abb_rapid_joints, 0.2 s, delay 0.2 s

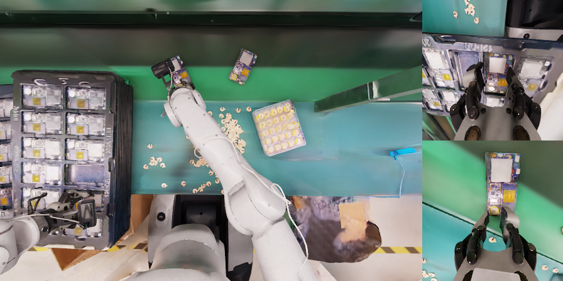R joints -35 -102 37 -30 -59 11 44, 550 61 18, 44 20 -88, 46 -88 3, 24. L joints 164 -33 -138 -138 76 -54 -23, 156 327 167, 11 -30 -95, -99 -6 -10, 48. Camera 367 -63 854, -2 1 -100, 1 -100 -1
T_ROB_R: MoveAbsJ [-34.6,-102.3,37.2,-29.9,-59.0,11.0,44.2], vmax, fine, tool0;
T_ROB_R: g_MoveTo 23.8;
T_ROB_L: MoveAbsJ [164.4,-32.8,-138.2,-138.1,75.7,-53.9,-22.6], vmax, fine, tool0;
T_ROB_L: g_MoveTo 48.2;

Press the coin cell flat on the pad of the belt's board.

T_ROB_R: MoveAbsJ [-35.1,-101.6,37.3,-31.3,-58.8,11.0,44.4], vmax, fine, tool0;
T_ROB_R: g_MoveTo 0.0;
T_ROB_L: g_MoveTo 48.0;
